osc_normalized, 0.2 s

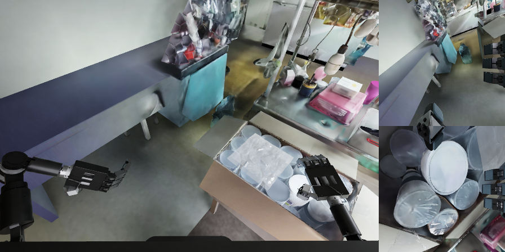R 408 -532 95, 0 -27 -96, -76 63 -18, 114, tips -111 -40 145, -162 -174 130, -134 -192 130, -108 -212 121. L 476 409 147, 90 29 -34, 30 -95 -2, 114, tips -111 41 144, -161 175 129, -136 196 130, -109 215 121. Base. Camera 39 0 878, 69 0 -72, 0 -100 0

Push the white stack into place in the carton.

[-0.018, 0.003, -0.079, -0.080, -0.081, -0.002, -1.00, 0.000, 0.000, 0.000, 0.000, 0.000, 0.000, 0.000, 0.000, 0.000, 0.000, 0.000, 0.000, 0.000, 0.000, 0.000, 0.000, 0.000, 0.000, -1.00, 0.000, 0.000, 0.000, 0.000, 0.000, 0.000, 0.000, 0.000, 0.000, 0.000, 0.000, 0.000, 0.000, 0.000, 0.000]
